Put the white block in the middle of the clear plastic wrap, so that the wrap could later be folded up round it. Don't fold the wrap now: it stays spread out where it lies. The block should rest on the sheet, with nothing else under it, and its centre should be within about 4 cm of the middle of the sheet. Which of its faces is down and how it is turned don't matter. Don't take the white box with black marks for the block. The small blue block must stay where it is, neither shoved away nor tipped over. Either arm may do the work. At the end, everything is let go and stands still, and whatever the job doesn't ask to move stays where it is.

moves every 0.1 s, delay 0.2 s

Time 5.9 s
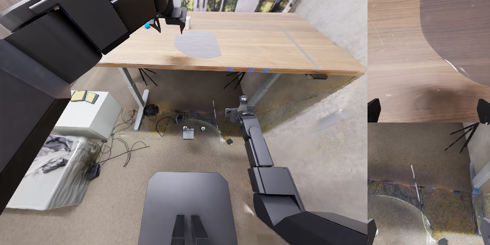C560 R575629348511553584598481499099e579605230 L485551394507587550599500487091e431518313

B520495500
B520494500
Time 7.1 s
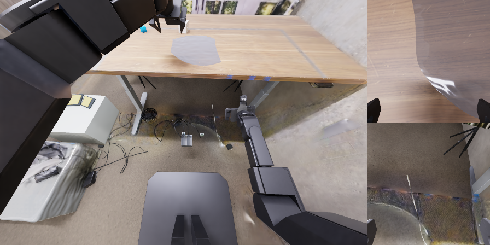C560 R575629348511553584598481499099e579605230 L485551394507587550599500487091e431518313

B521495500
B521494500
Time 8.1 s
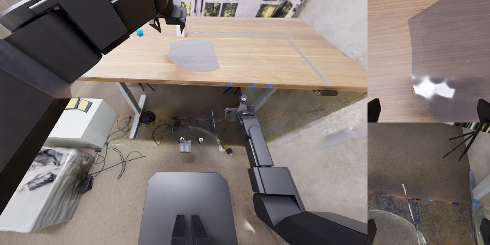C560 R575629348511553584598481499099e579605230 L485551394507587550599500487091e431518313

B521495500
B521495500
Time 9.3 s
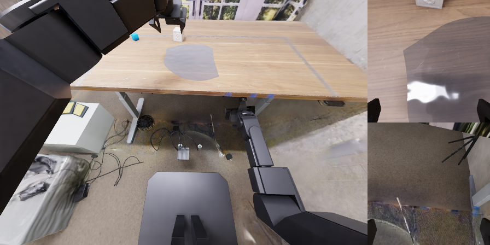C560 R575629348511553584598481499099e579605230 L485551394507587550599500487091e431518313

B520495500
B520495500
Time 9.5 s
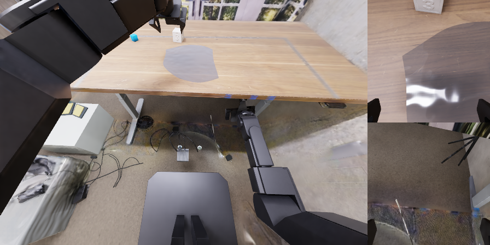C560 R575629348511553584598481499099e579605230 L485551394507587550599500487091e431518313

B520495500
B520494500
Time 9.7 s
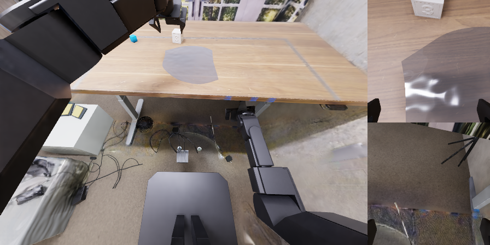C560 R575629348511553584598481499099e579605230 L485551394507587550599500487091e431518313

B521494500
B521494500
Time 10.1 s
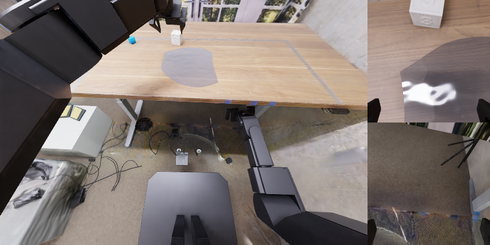C560 R575629348511553584598481499099e579605230 L485551394507587550599500487091e431518313

B521494500
B520494500
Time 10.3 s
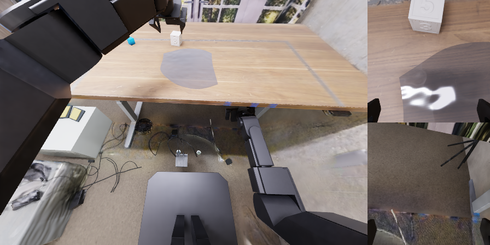C560 R575629348511553584598481499099e579605230 L485551394507587550599500487091e431518313

B520494500
B520494500
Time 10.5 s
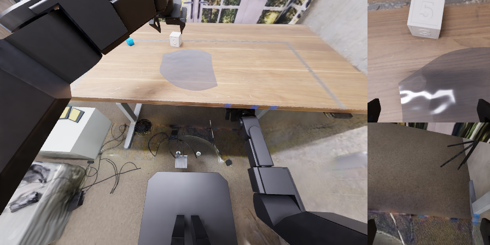C560 R575629348511553584598481499099e579605230 L485551394507587550599500487091e431518313

B520495500
B521495500
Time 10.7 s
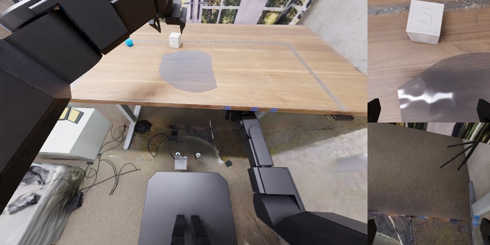C560 R575629348511553584598481499099e579605230 L485551394507587550599500487091e431518313

B521495500
B521494500
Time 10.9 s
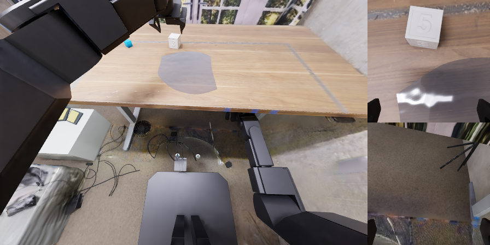C560 R575629348511553584598481499099e579605230 L485551394507587550599500487091e431518313

B521494500
B521494500
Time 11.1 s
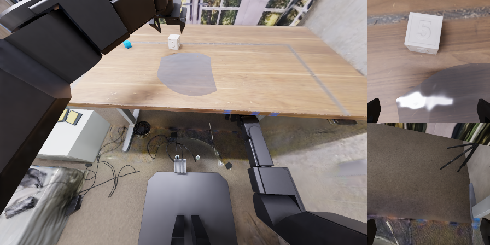C560 R575629348511553584598481499099e579605230 L485551394507587550599500487091e431518313

B520494500
B520494500
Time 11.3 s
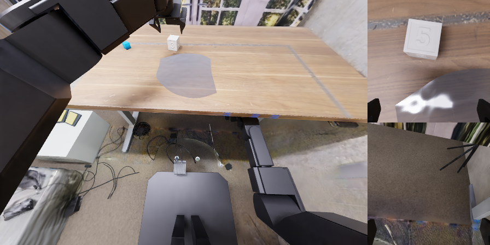C560 R575629348511553584598481499099e579605230 L485551394507587550599500487091e431518313

B520494500
B520494500
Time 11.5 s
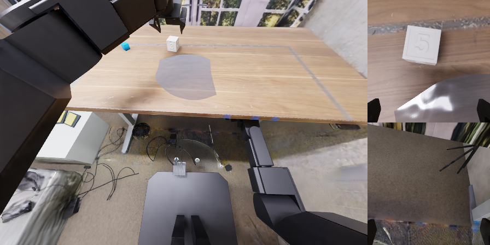C560 R575629348511553584598481499099e579605230 L485551394507587550599500487091e431518313

B521494500
B516496500
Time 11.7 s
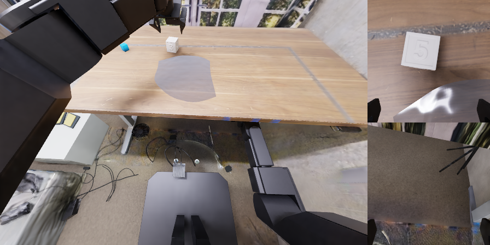C560 R575629348511553584598481499099e579605230 L485551394507587550599500487091e431518313

B511497500
B506498500
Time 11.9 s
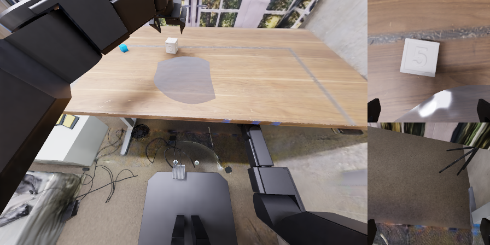C560 R575629348511553584598481499099e579605230 L485551394507587550599500487091e431518313

hold
hold
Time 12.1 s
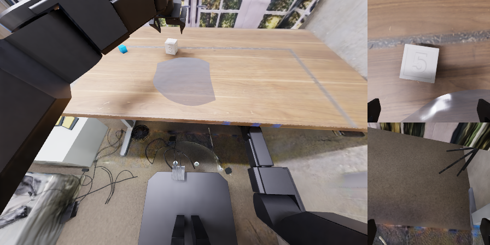C560 R575629348511553584598481499099e579605230 L485551394507587550599500487091e431518313

hold
L495512507499504499500
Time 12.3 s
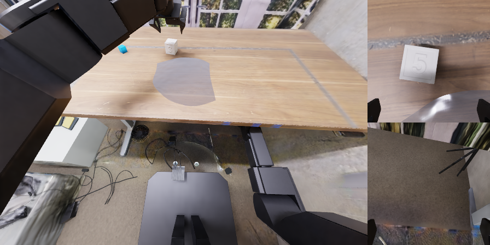C560 R575629348511553584598481499099e579605230 L485551394507587550599500487091e431518313

L490524514499508499500
L485526513498503500500
L488533510497501499500
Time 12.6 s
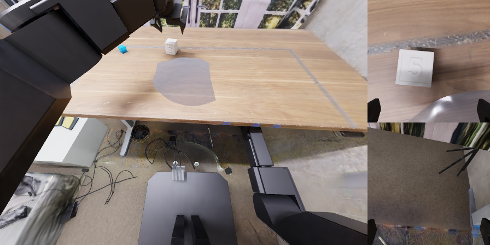C560 R575629348511553584598481499099e579605230 L486552396510586550598501479091e431518313

L494533511498503499500
L495533509497502499500
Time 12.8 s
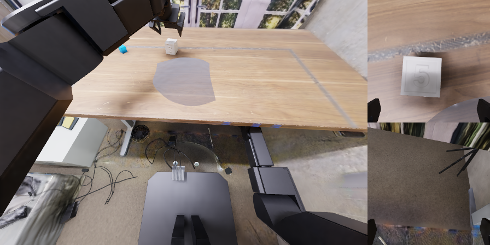C560 R575629348511553584598481499099e579605230 L483556399511586550597501477091e431520313

L500529507497502499500
L503521503
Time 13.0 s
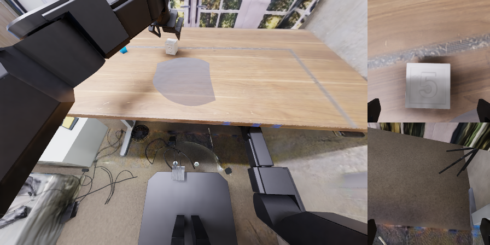C560 R575629348511553584598481499099e579605230 L482559401512586550597501474091e432521313

L503518502
L503518502
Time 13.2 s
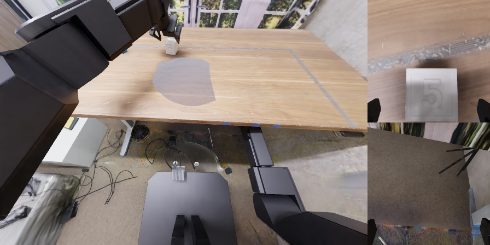C560 R575629348511553584598481499099e579605230 L481564403513586549596501472091e433522313

L504520501
L505520500
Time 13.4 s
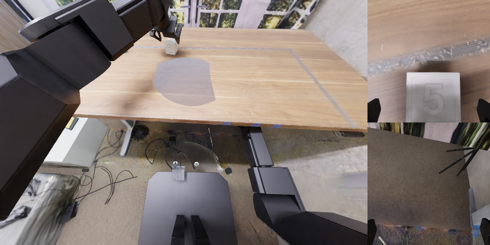C560 R575629348511553584598481499099e579605230 L481565404513586549596501473091e435522314

L504518500
L504517500
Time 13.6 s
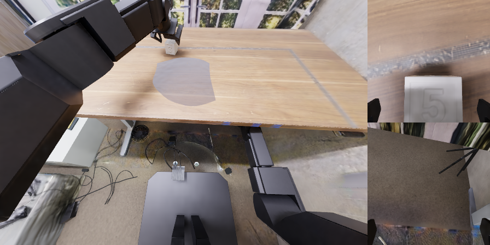C560 R575629348511553584598481499099e579605230 L482567405513586549596501473091e436523314

L504517500
L503516498
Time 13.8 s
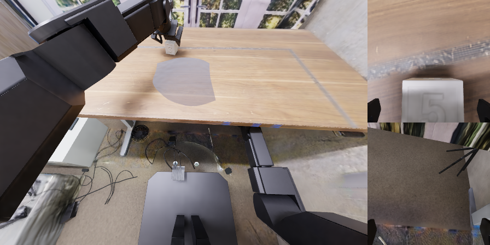C560 R575629348511553584598481499099e579605230 L482568406514586549596500473091e437523314

L503514497
L503512497
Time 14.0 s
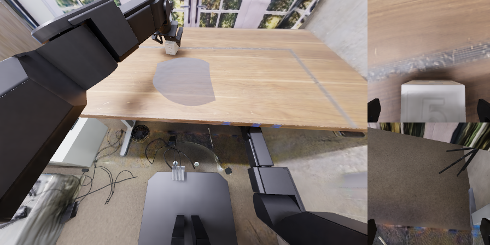C560 R575629348511553584598481499099e579605230 L482569406514586549596500473091e438523314

L503511497
L504510497
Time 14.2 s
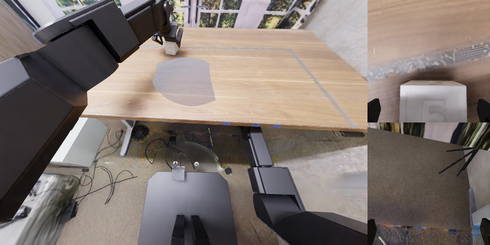C560 R575629348511553584598481499099e579605230 L482570406514586549596500473091e438524314

L504510497
L503508497
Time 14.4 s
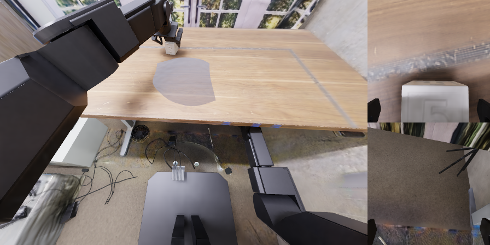C560 R575629348511553584598481499099e579605230 L482570406513586549596500473091e438524314

L501504498
hold
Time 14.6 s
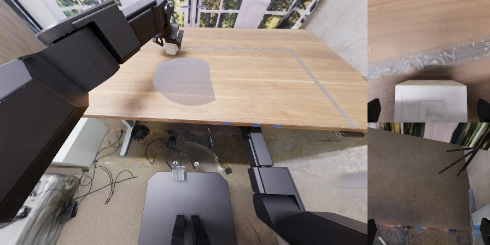C560 R575629348511553584598481499099e579605230 L483572406514587548596500473091e439525314

hold
hold
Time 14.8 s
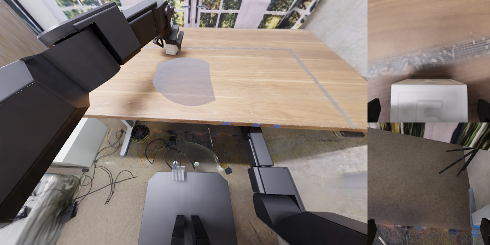C560 R575629348511553584598481499099e579605230 L483572405514587548596500473091e439525314

L500500500500500500460
L500500500500500500460
L500500500500500500460
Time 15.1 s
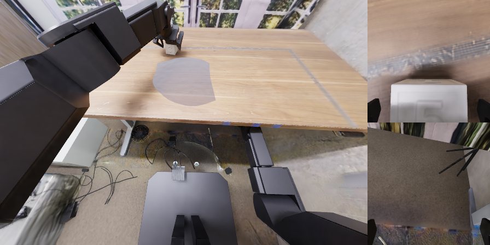C560 R575629348511553584598481499099e579605230 L483572405514587548596500473084e439525314

L500500500500500500460
L500500500500500500460
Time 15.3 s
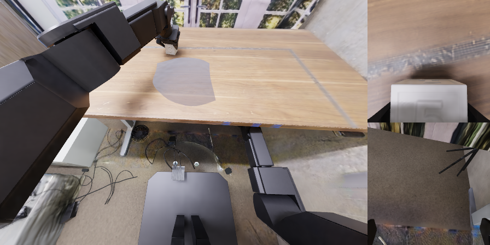C560 R575629348511553584598481499099e579605230 L483572405514587548596500473054e439525314

L500500500500500500460
L500500500500500500460
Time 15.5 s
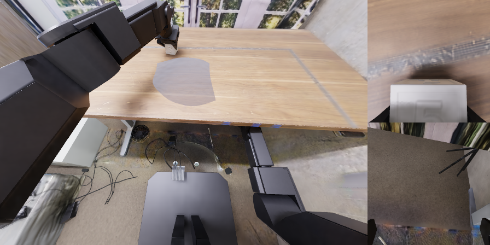C560 R575629348511553584598481499099e579605230 L483572405514587548596500473050e439525314

L500485498
L501469496
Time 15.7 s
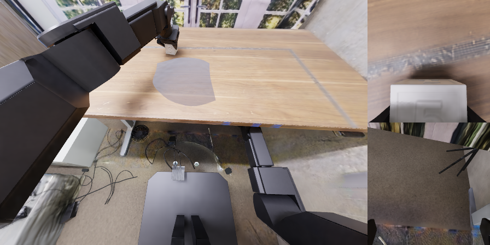C560 R575629348511553584598481499099e579605230 L483572405514587548596500473050e439525314

L506465485501504500490
L506462479504506500490
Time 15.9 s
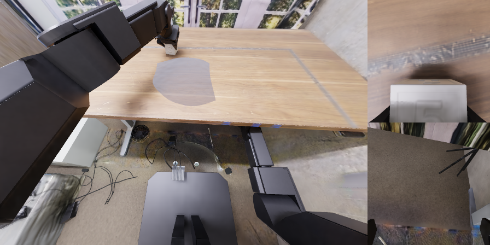C560 R575629348511553584598481499099e579605230 L483572404513588546596499473050e438525314

L506468473504507499490
L509480469503508500490
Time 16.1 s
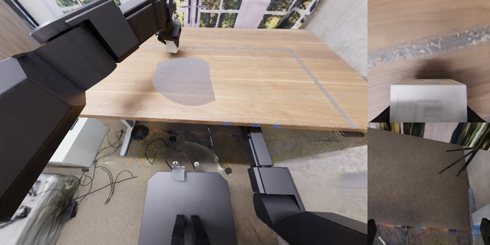C560 R575629348511553584598481499099e579605230 L485567400514588545596499471050e436523314

L514488465502508500490
L514496463501508500490
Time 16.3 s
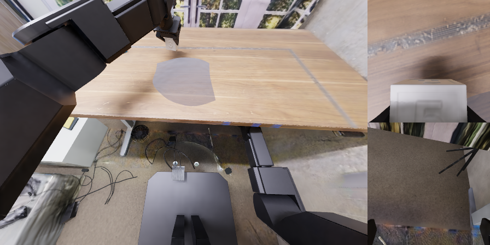C560 R575629348511553584598481499099e579605230 L486562395516588545595500468050e430523312

L508500474501507500490
L505499475501506500490
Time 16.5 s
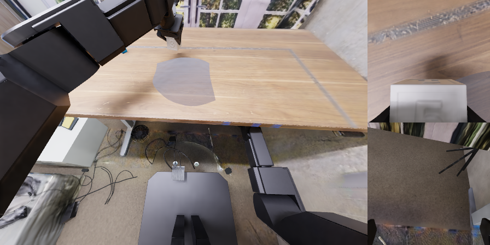C560 R575629348511553584598481499099e579605230 L489560388519587545593499463050e426524311

L504497470501505500490
L508497463502507501490
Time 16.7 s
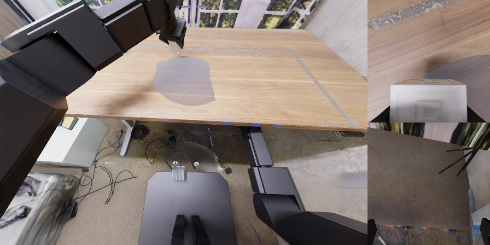C560 R575629348511553584598481499099e579605230 L491561383521587544591499459050e424525310

L506499474502506501490
L507498474502506501490
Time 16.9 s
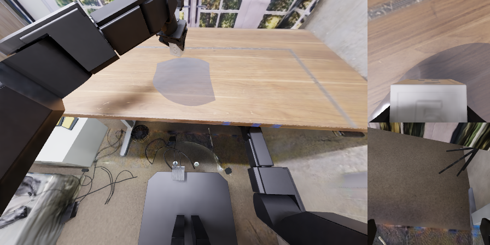C560 R575629348511553584598481499099e579605230 L493560377523587543590498456050e421526309

L504499471501505501490e487493495
L507501464501507501490e486492494
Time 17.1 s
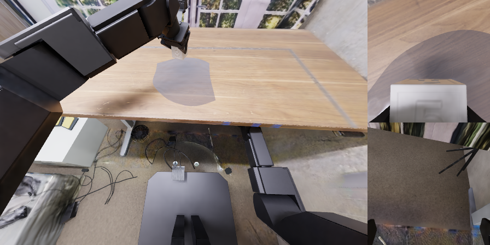C560 R575629348511553584598481499099e579605230 L495560371525587542588498452050e419527308

L503498475501505502490
L503499483503504500490
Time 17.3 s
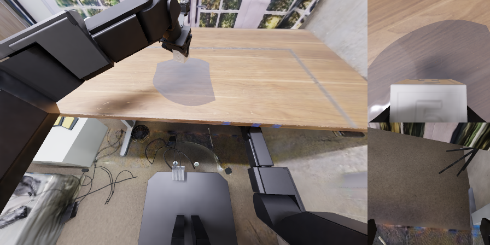C560 R575629348511553584598481499099e579605230 L496562365526588541586498450050e418527308

L501506487503502500490
L499512486
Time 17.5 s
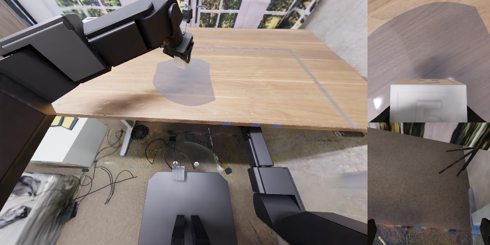C560 R575629348511553584598481499099e579605230 L498562360527588540584498446050e417527307

L499516487501502501490e495501497
L498512491e495497498
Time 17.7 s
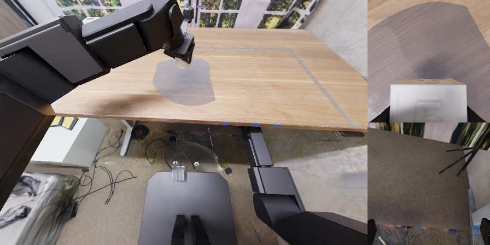C560 R575629348511553584598481499099e579605230 L499562358529587541584498446050e416527307

L494508496
L494503501
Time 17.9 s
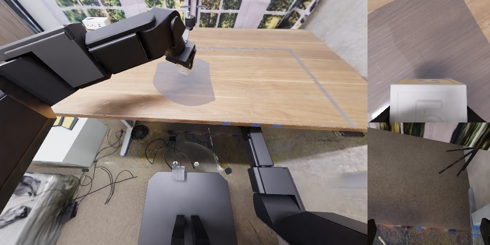C560 R575629348511553584598481499099e579605230 L500567355529587540583498444050e416529307

L495504501
L494507500
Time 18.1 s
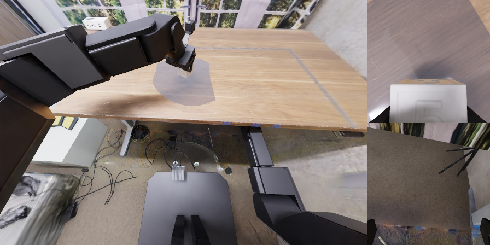C560 R575629348511553584598481499099e579605230 L500568354529587540583498444050e416529307

L494510499
L494510500
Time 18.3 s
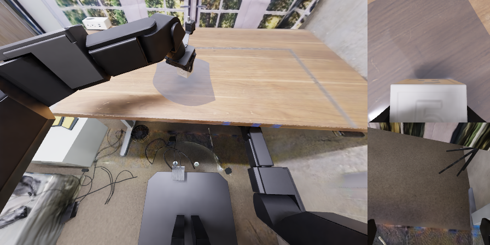C560 R575629348511553584598481499099e579605230 L500569354530587541583498444050e416529307

L494507501
L493503502
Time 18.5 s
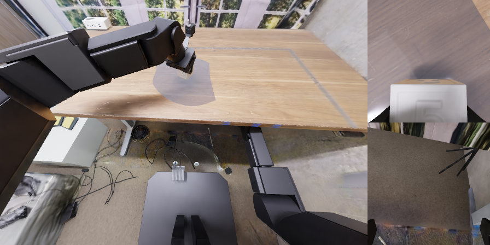C560 R575629348511553584598481499099e579605230 L500571354530587540583498444050e416530307

L493501502
L493501502
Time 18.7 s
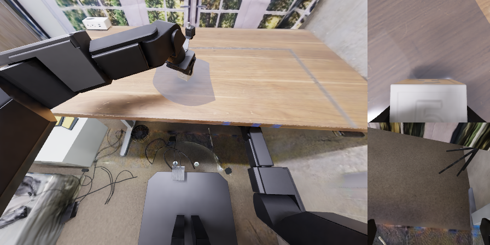C560 R575629348511553584598481499099e579605230 L501572354530587540583497444050e416531306

L493501502
L493501502
L495501501
